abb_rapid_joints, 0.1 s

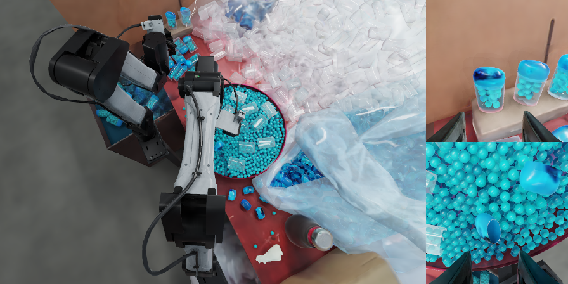R joints 61 119 109 -80 -1 100, 192 121 116, -1 0 -100, -63 -78 1, 36. L joints 42 85 12 58 -29 -7, 197 520 104, 30 93 -23, 95 -31 0, 45. Camera 118 -70 723, 11 22 -97, 89 -45 0
T_ROB_R: MoveAbsJ [60.9,119.4,108.5,-79.5,-0.7,100.0], vmax, fine, tool0;
T_ROB_R: g_MoveTo 36.4;
T_ROB_L: MoveAbsJ [42.1,85.5,12.2,58.3,-28.9,-7.1], vmax, fine, tool0;
T_ROB_L: g_MoveTo 45.2;

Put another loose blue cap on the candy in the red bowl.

T_ROB_R: MoveAbsJ [60.9,118.8,108.9,-79.7,-0.6,100.0], vmax, fine, tool0;
T_ROB_R: g_MoveTo 36.8;
T_ROB_L: g_MoveTo 44.9;
